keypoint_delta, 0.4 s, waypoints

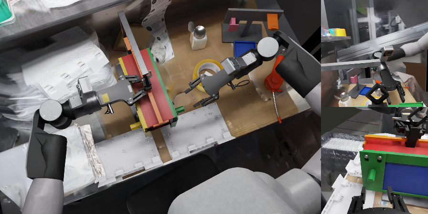R 101 926 295, -82 34 -46, -50 -4 86, 43. L -43 844 308, 93 5 36, 36 6 -93, 22. Camera 1077, 0 96 27, 100 0 0

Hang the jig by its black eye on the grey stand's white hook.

R500500501497499504502499496 L495503510496498506514501466
